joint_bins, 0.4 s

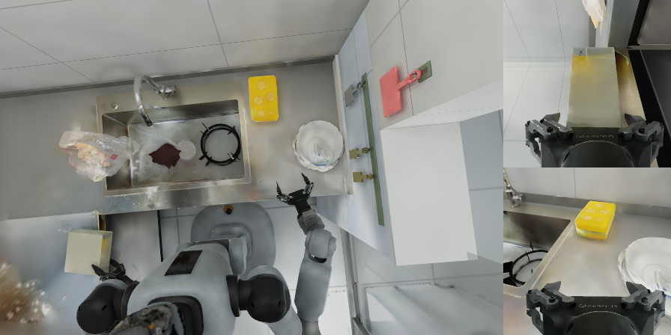R joints -120 72 72 135 20 -33 -38, 302 -343 112, 78 22 -58, 26 -96 0, 102. L joints 144 -78 -29 -99 31 20 -76, 16 499 41, 69 72 0, 0 0 -100, 102. Camera 301 -244 1191, 5 4 -100, -9 -99 -5

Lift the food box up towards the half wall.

128 128 128 128 128 128 128 255 127 129 127 128 127 128 129 93
